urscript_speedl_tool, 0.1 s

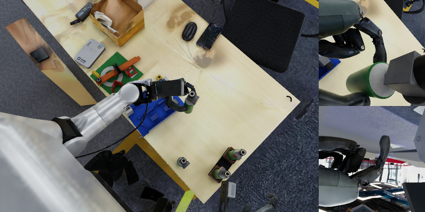R 310 727 -79, 47 82 33, 64 -57 51, 47, tips 23 87 132, 2 157 142, -23 94 76, -48 99 82, -69 120 74. L 102 695 228, 70 29 -65, -67 -1 -74, 33, tips 20 -63 79, 9 -139 139, -18 -102 65, -33 -120 76, -54 -128 64. Camera 901, 0 95 30, 100 0 0

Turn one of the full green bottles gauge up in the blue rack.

speedl(in_tool([0.008, -0.001, -0.003, 0.00, 0.00, 0.00]), a=5) # right
rq_move(151) # right
set_thumb([0.000, 0.000, 0.000]) # right
set_index([0.000, 0.000, 0.000]) # right
set_middle([0.000, 0.000, 0.000]) # right
set_ring([0.000, 0.000, 0.000]) # right
set_little([0.000, 0.000, 0.000]) # right
speedl(in_tool([0.090, -0.152, 0.054, 0.98, -0.42, -0.10]), a=5) # left
rq_move(255) # left
set_thumb([0.000, 0.000, 0.000]) # left
set_index([0.000, 0.000, 0.000]) # left
set_middle([0.000, 0.000, 0.000]) # left
set_ring([0.000, 0.000, 0.000]) # left
set_little([0.000, 0.000, 0.000]) # left
